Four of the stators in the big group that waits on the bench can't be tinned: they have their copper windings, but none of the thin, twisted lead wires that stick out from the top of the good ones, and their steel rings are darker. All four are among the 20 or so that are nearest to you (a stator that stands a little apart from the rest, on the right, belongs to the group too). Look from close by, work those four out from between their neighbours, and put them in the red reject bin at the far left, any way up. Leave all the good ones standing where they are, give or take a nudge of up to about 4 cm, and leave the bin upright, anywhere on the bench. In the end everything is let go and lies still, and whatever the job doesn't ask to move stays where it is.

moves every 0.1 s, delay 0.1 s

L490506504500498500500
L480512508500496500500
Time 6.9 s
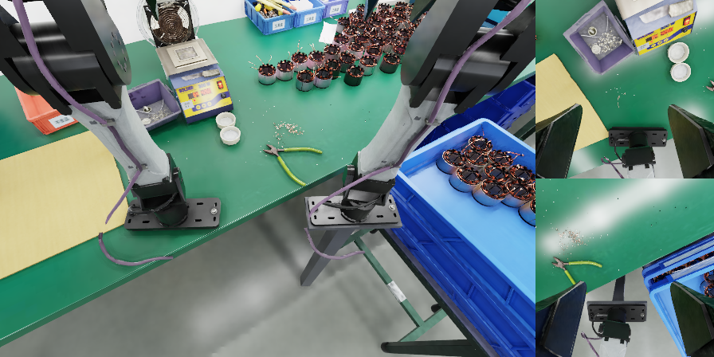C557 R560563384497589546600502502087 L438564380497589546600501504087

L470518513500493500493
L466520517500493500493
L465522520501494500492
L465522521502495500500
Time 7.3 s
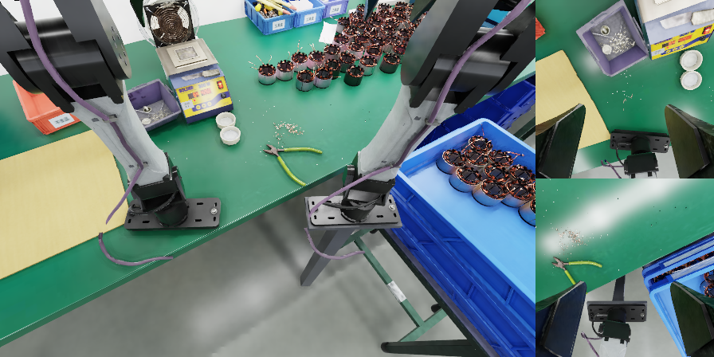C557 R560563384497589546600502502087 L428570383492590544599501515079

L466521521502495499494
L466520522502495499500
L466521522502495499494
L466522521502495499500
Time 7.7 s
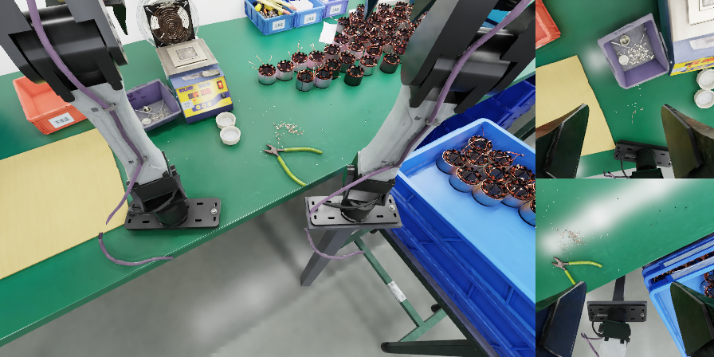C557 R560563384497589546600502502087 L416577387488590542597501524072

L466522521502495499494
L465521521503495499500
L465522521502495499494
L465521521503495499500
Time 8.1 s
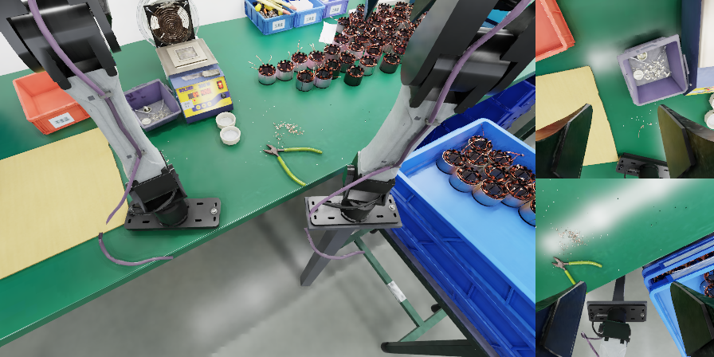C557 R560563384497589546600502502087 L404585392485590541595501532065

L464520521503495499494
L463517522504494500495
L462514524504493501493
L461512525505493501500
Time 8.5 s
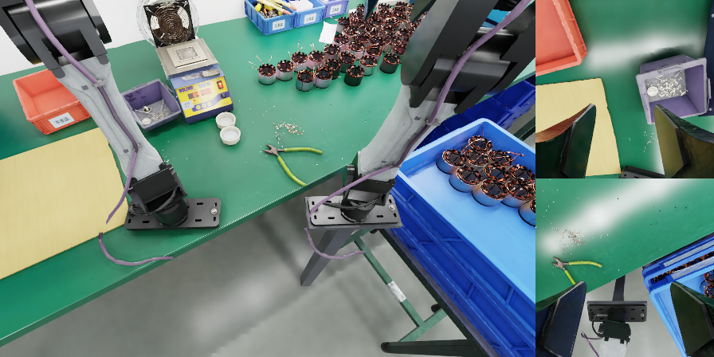C557 R560563384497589546600502502087 L395593395484591538592501538058

L461512524505492501494
L460514522504491501500
L460515521503491501494
L459515521503490501500
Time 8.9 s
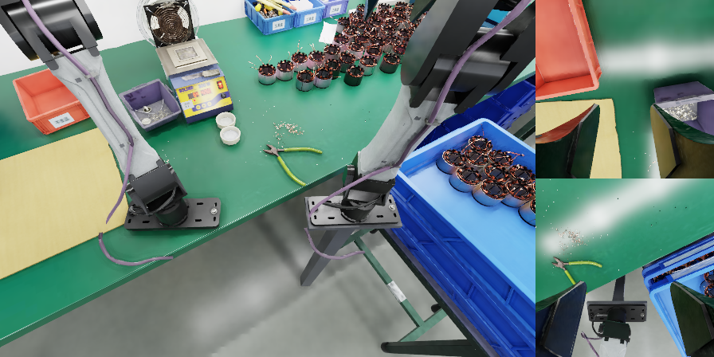C557 R560563384497589546600502502087 L383600402481591538589500545050

L460514519503490501494
L464513516502491501500
L470510513502492501500
L475508510501493501500
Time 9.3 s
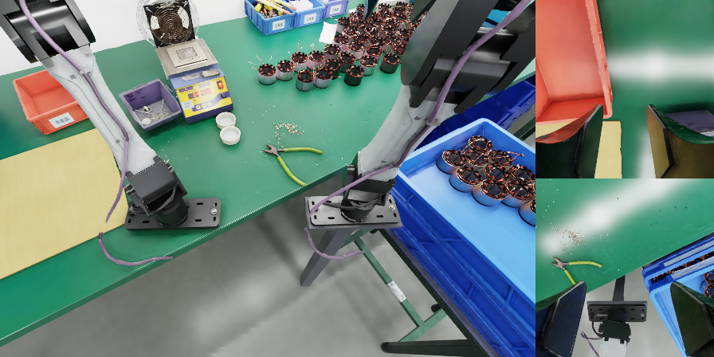C557 R560563384497589546600502502087 L373606407479590537585499552044

L479507508501494501500
L481506506501494501500
L483506504500495501500
L484505504500495501500
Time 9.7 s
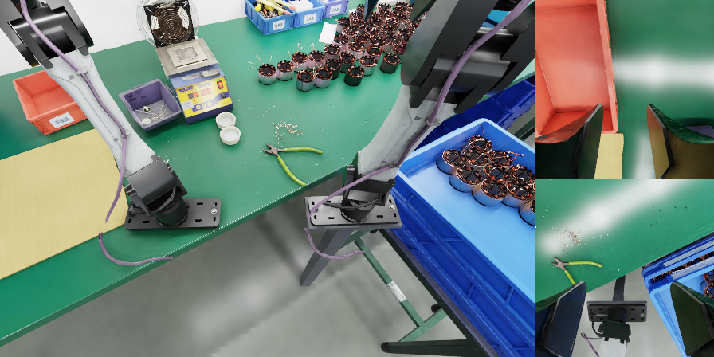C557 R560563384497589546600502502087 L368608409477590537584499555044

L486504503500496501500
L488505501499496500500
L488505501499496500495
L488506501499496500495
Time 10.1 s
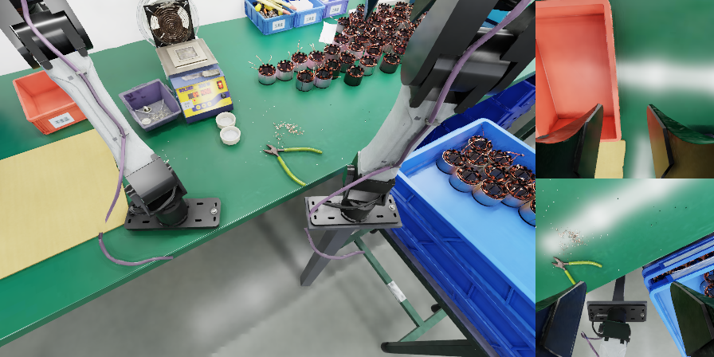C557 R560563384497589546600502502087 L365608411475589538583499556042

L491507498498496499500
L494505497498497499500
L496504496498497499500
L497503495498497499500
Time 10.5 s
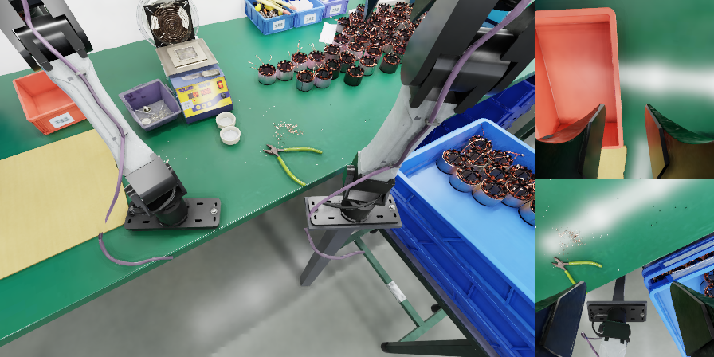C557 R560563384497589546600502502087 L364609412474589538582499557040

L497503495498497499500
L497503495498497499500
L498503496498498499500
L499503496
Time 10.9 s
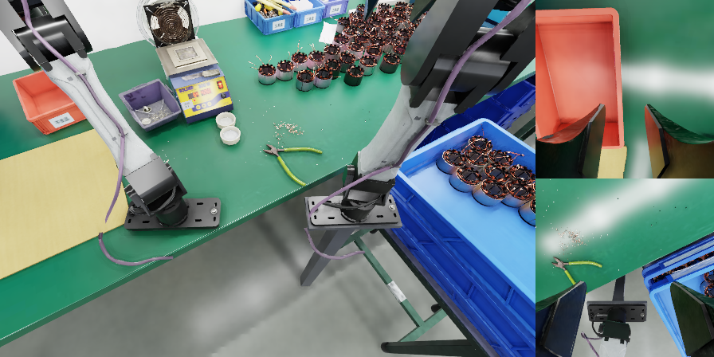C557 R560563384497589546600502502087 L363609412474589538581499558040

L501503497
L501502498
hold
hold
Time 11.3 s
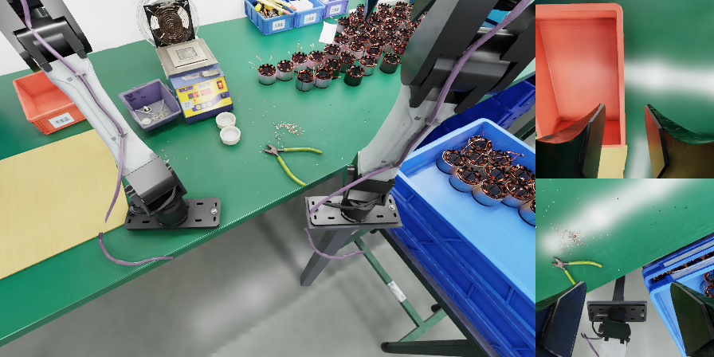C557 R560563384497589546600502502087 L363610411474590536581500559040

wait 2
L499510499500499500500
L498520497
L498532496500498500500
L497536498
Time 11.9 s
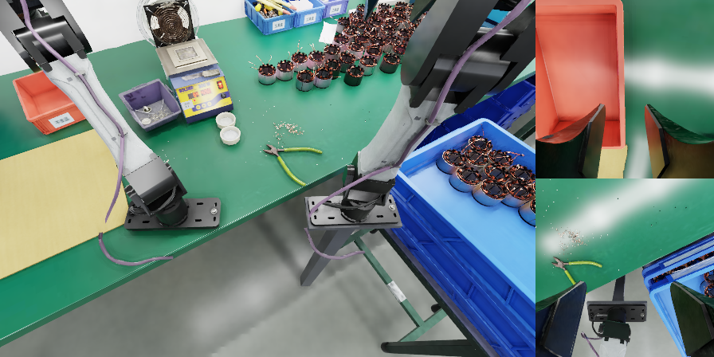C557 R560563384497589546600502502087 L364615409476591533580499560040

L494528504504498503500
L491520508506499505500
L491511510507499506500
L492508508506500505500
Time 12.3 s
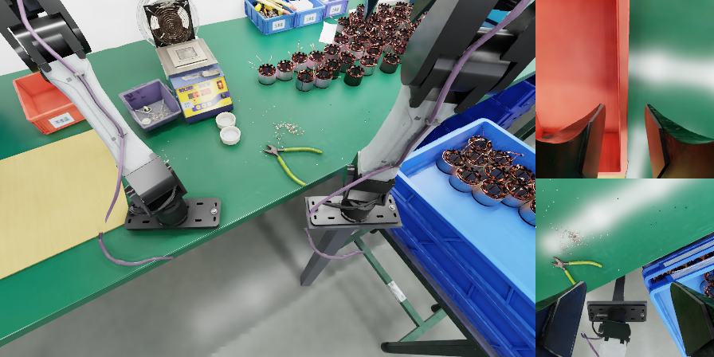C557 R560563384497589546600502502087 L364628407478592531579499561040

L493501507505500505500
L494496507505500505500
L496496505504500504500
L497496503503500503500
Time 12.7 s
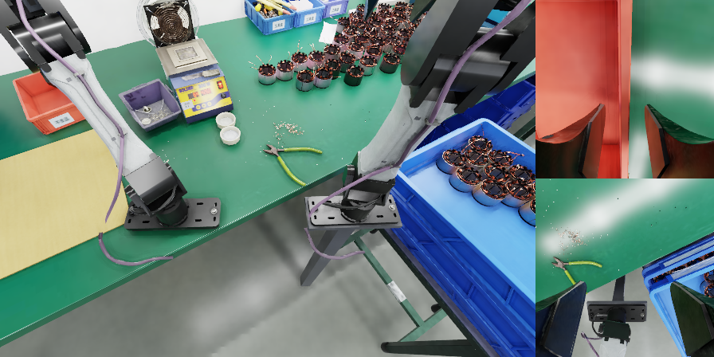C557 R560563384497589546600502502087 L363630408476591533579499561040

L498495503503500503460
L498495503503500503460
L498494503503500502482
L498494503503500502493
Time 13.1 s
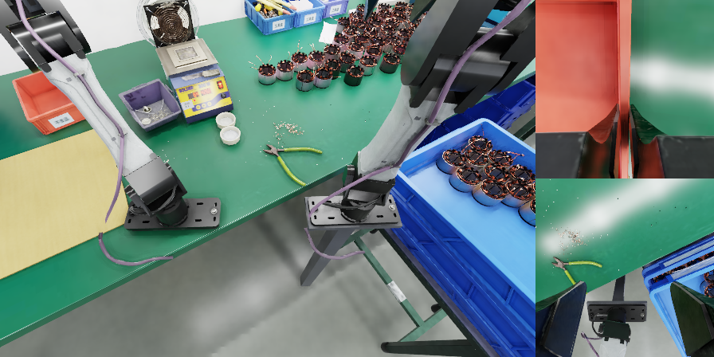C557 R560563384497589546600502502087 L363630408475591533579499561008

L499494503503500502492
L499494503502500502492
L498480503
L498465503
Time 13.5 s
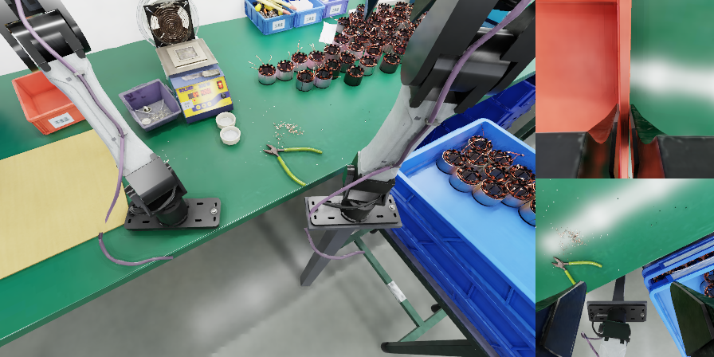C557 R560563384497589546600502502087 L363630408474591534579499561008

L498463503
L500453501
L505451496500502499492
L508457494498502498492
